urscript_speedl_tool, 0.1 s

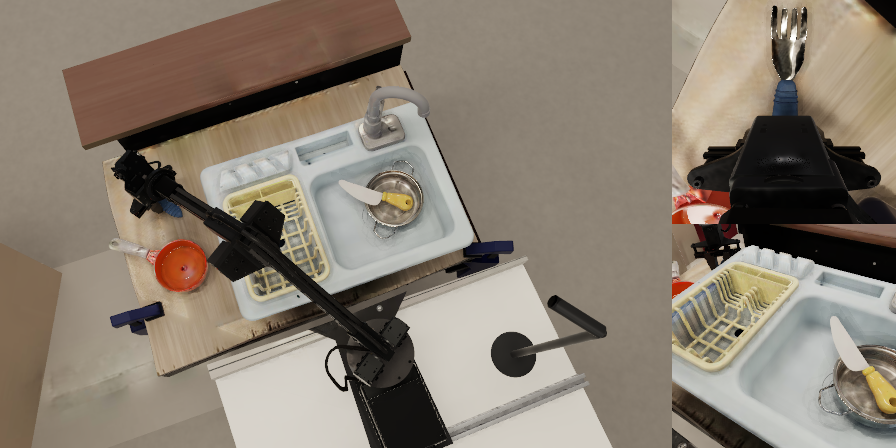R -312 1006 336, 0 100 0, 57 0 82, 22. Camera 1001, 0 96 28, 100 0 0

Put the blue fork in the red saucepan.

speedl(in_tool([0.001, 0.000, -0.041, 0.00, 0.00, 0.00]), a=5)
rq_move(255)
